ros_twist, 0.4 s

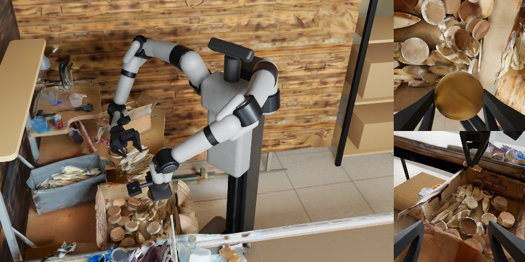R 328 -238 206, 25 94 -25, 97 -24 8, 67. L 421 -32 179, -18 -46 -87, -44 -75 49, 48. Base. Camera 1259 844 1267, -64 -52 -56, -63 77 0

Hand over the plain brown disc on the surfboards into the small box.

right_twist: {linear: {x: 0.086, y: 0.148, z: 0.012}, angular: {x: 0.57, y: -0.15, z: 0.03}}
right_gripper: {position: 0.069}
left_twist: {linear: {x: -0.034, y: -0.064, z: 0.022}, angular: {x: -0.95, y: 0.21, z: 0.35}}
left_gripper: {position: 0.041}
cmd_vel: {linear: {x: 0.000, y: 0.000}, angular: {z: 0.000}}
